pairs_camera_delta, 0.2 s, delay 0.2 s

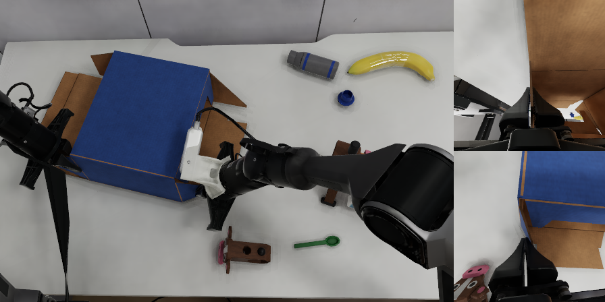R -47 81 837, -50 27 83, 14 -91 38, 0. L -299 30 855, 47 51 72, 30 -86 41, 2. Camera 851, -5 -40 -92

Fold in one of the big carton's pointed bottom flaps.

R: position x=-14 y=-30 z=+16 rotation rx=-0.6 ry=+0.0 rz=-1.0 | L: position x=-4 y=-2 z=+3 rotation rx=+1.5 ry=-1.0 rz=+0.3 grip=-2
